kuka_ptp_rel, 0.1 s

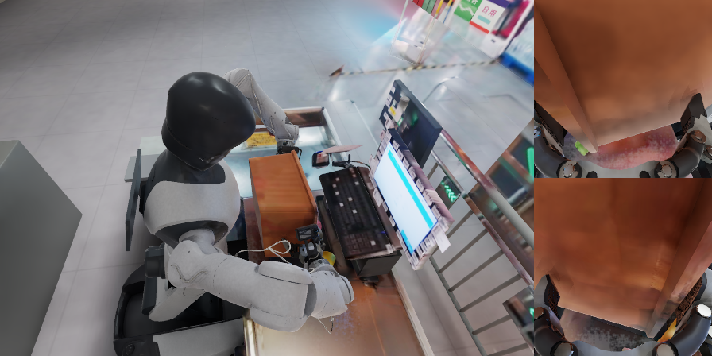R joints 55 -57 -87 -108 -32 -35 -65, 326 -104 268, -13 96 -24, 99 13 -2, 121. L joints -44 -47 79 -96 52 -42 73, 320 154 259, -26 -93 -25, -97 25 7, 121. Camera 123 -588 1138, 12 65 -75, 99 -17 0

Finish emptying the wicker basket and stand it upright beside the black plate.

R: PTP_REL {A1 -0.21, A2 0.45, A3 0.62, A4 0.00, A5 0.00, A6 0.03, A7 0.73}
L: PTP_REL {A1 0.22, A2 1.01, A3 -1.01, A4 0.16, A5 0.81, A6 -0.36, A7 -0.55}
